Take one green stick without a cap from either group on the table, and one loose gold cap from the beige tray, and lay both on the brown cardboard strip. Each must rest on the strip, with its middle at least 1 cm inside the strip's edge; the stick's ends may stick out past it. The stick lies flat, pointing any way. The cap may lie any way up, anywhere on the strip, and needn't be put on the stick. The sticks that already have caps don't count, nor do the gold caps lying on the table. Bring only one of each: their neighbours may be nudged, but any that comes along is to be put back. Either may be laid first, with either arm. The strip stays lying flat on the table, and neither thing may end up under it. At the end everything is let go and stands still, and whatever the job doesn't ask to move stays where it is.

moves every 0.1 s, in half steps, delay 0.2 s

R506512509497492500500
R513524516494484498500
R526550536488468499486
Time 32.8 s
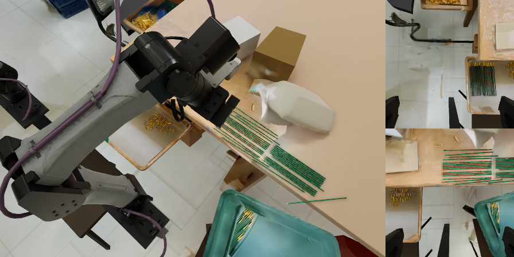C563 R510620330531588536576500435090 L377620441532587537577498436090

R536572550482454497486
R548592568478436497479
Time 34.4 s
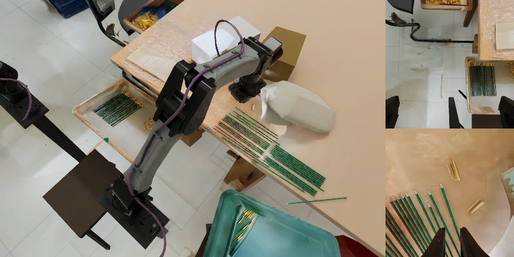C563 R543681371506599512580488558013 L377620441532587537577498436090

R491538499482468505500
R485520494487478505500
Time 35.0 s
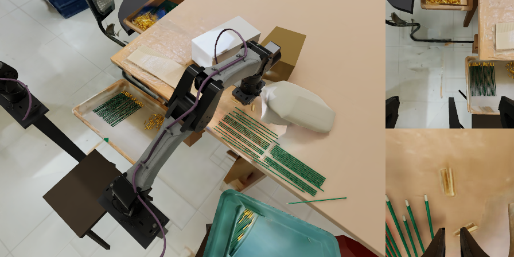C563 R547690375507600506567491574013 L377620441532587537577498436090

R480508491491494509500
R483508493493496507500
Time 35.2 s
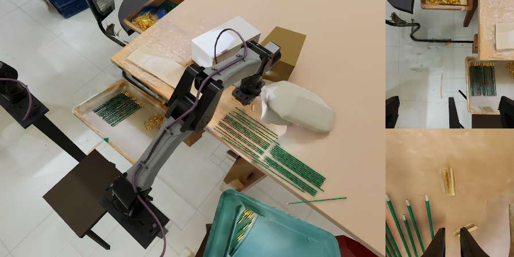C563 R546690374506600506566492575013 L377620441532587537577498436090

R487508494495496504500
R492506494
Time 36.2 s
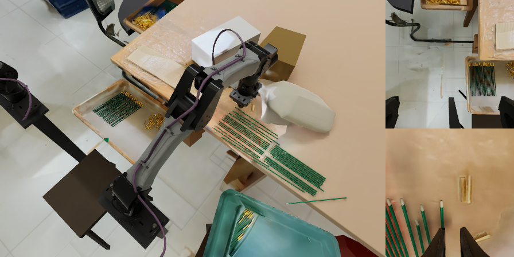C563 R543692373503600501564497577013 L377620441532587537577498436090

R496504499502502501500
R490512498499500502500
R486516495
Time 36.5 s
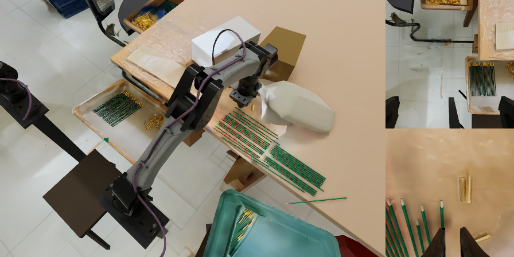C563 R543692373503600501564497577013 L377620441532587537577498436090

R490510500502500501500
R497504505503500500500
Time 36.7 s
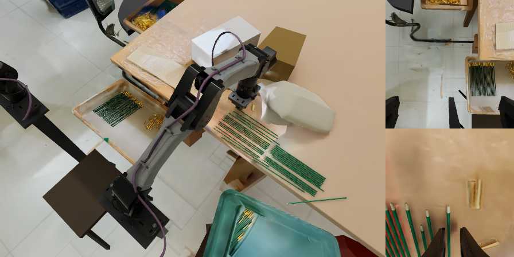C563 R542695371501600499564500577013 L377620441532587537577498436090

R500500507503502500500
R498504506
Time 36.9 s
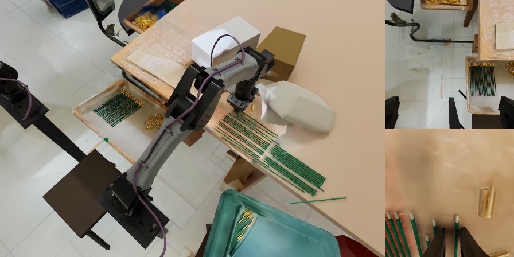C563 R541696371500600498564501577013 L377620441532587537577498436090

R498508506502502501500
R497510505
R497514505499502502500
R495516504
R496518502
R496518502
R496518502
R496518502
R496518502
R496518502
R496518502
R496516502
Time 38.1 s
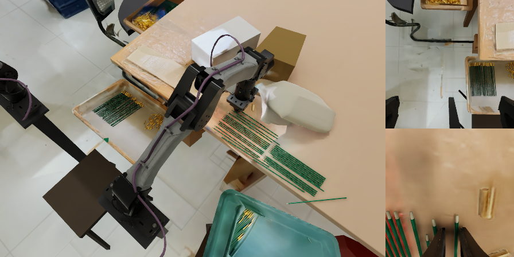C563 R541696371500600498564501577013 L377620441532587537577498436090

R496516502
R496516502
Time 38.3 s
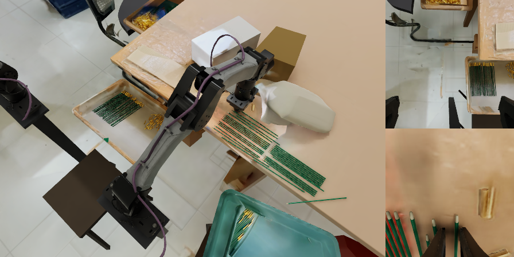C563 R541696371500600498564501576013 L377620441532587537577498436090

R496516502
R496516502
R496516502
R496516502
R496516502500500503495
R496516502500500503495
R494516501498500503495
R492514497497500505495
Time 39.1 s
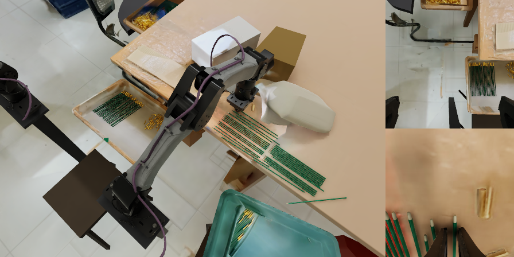C563 R541696371501600499565500576008 L377620441532587537577498436090

R492512497
R494512498
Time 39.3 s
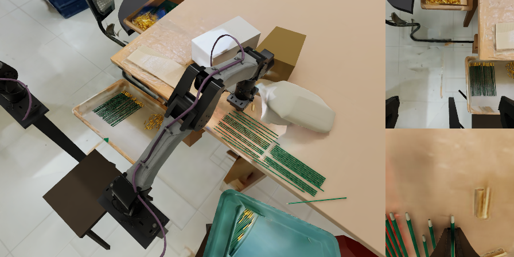C563 R541696371501600499565500576003 L377620441532587537577498436090

R496502499500500503500
R498490503502500501500
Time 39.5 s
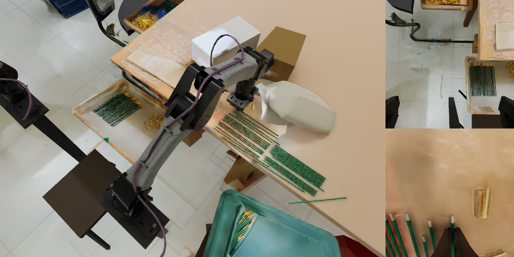C563 R541696371501600499565500576002 L377620441532587537577498436090

R503476507504500498507
R505462511508500496500
R506456512508500496500
R508450513509500494500
R508452513509500494500
R508452513509500494500
R508452513509500494500
R509452511509500494500
R510452510509500494500
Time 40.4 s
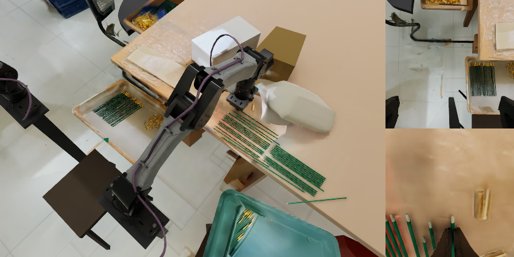C563 R541696372501600499564500577002 L377620441532587537577498436090

R510452510509500494500
R510454510509500494500
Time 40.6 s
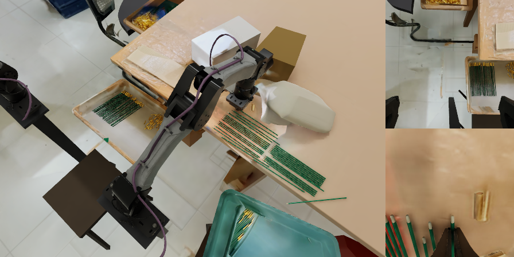C563 R541696372501600499564500577002 L377620441532587537577498436090

R509462509506500495500
R505478503
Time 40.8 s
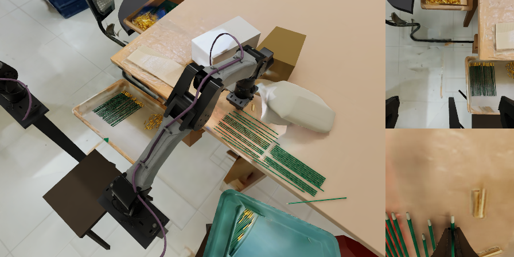C563 R541694373502600501564498577002 L377620441532587537577498436090

R501496498
R497508493
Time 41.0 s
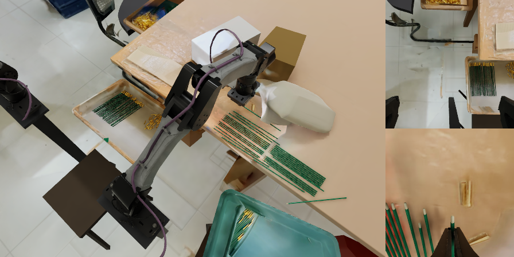C563 R542690374504600504564495577002 L377620441532587537577498436090

R499510494
R500508497
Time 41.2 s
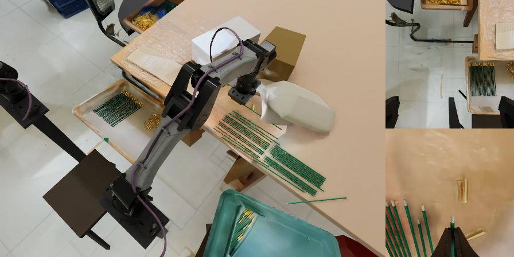C563 R542689374504600504564494577002 L377620441532587537577498436090

R500508497
R500508497
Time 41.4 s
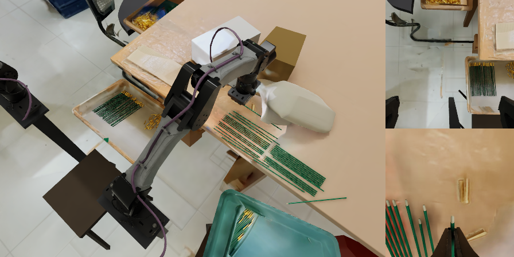C563 R542689374504600503564495577002 L377620441532587537577498436090

R500508497
R500508497
R498508499
R498508499
R484508508
R471506516499498502500
R436504538499496502500
R410498559500494500500
R379490581501492498500
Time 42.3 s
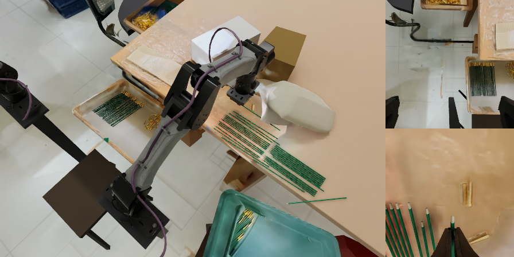C563 R540690374503600503564496577002 L377620441532587537577498436090

R368476593505492496500
R366468599506494495500
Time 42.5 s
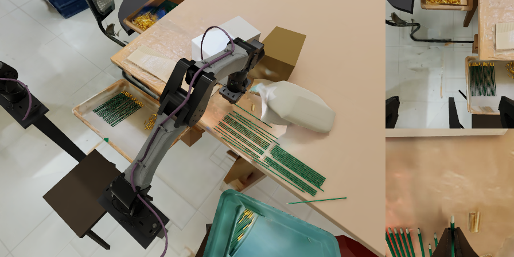C563 R532693378501600500561499579002 L377620441532587537577498436090

R367468595506496495500
R372470591505498496500
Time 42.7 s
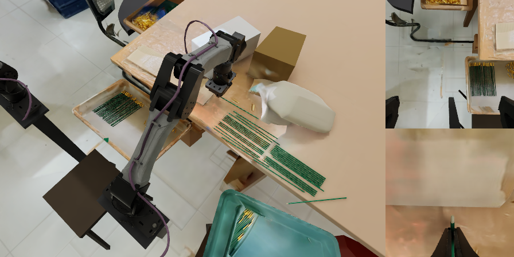C563 R520692386501600500557499582002 L377620441532587537577498436090

R376476589505498496500
R389496574
